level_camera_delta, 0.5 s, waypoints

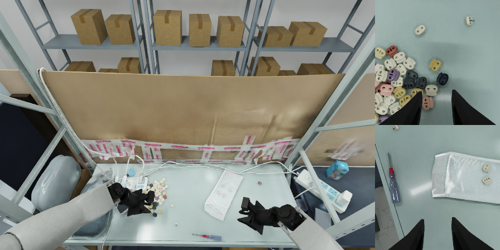R 236 832 281, -61 75 28, 41 0 91, 30. L -171 877 331, 56 83 2, 4 0 -100, 31. Base. Camera 944, 1 71 71, 100 -1 0

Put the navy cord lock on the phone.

R500500500500500500501 L507520497499503500501 B500500500
